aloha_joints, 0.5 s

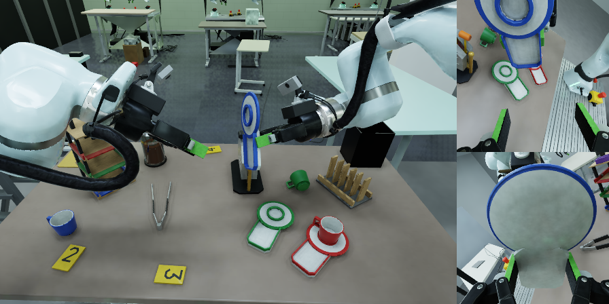R joints 9 6 2 -125 77 84 -98, 404 -51 250, -41 91 -10, 80 30 -52, 64. L joints -82 -48 45 -155 -27 156 41, 338 62 266, 2 -85 -53, -80 -34 50, 84. Camera -94 1 563, 83 1 -57, 1 -100 1
[-1.437, -0.845, 0.792, -2.701, -0.476, 2.715, 0.714, 0.94, 0.149, 0.100, 0.043, -2.177, 1.343, 1.466, -1.711, 0.72]

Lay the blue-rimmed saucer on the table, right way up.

[-1.435, -0.847, 0.791, -2.703, -0.478, 2.716, 0.717, 0.95, 0.182, 0.058, 0.091, -2.378, 1.614, 1.450, -1.866, 0.28]
